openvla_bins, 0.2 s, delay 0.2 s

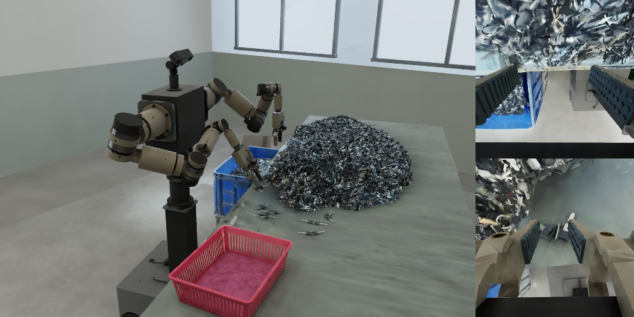R 96 104 1973, 51 82 26, -45 52 -72, 33. L 223 -82 2359, 2 95 32, -36 30 -88, 76. Camera 820, 0 -94 -34

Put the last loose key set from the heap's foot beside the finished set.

128 132 129 128 128 128 100 128 128 128 128 128 128 255
